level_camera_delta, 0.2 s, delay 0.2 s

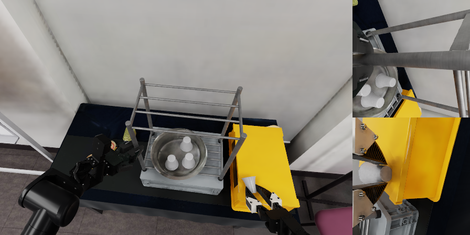R 337 911 254, -11 67 74, -99 0 -14, 40. L -149 702 361, 55 47 69, 78 0 -63, 18. Camera 1051, 0 82 58, 100 0 0

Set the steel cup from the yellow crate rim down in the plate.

R499493498500500500460 L500500500500500500482
